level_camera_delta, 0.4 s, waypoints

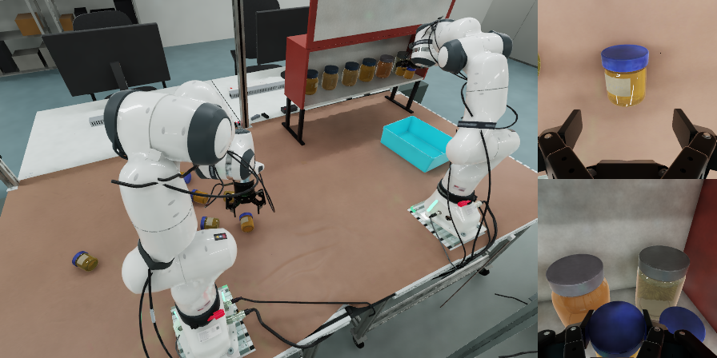R 770 629 1629, -19 47 86, 98 0 21, 56. L -82 856 700, 3 98 -18, 99 -1 16, 88. Camera 950, 0 69 73, 100 -1 0

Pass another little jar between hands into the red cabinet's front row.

R500503502499500500460 L500500500500500501500
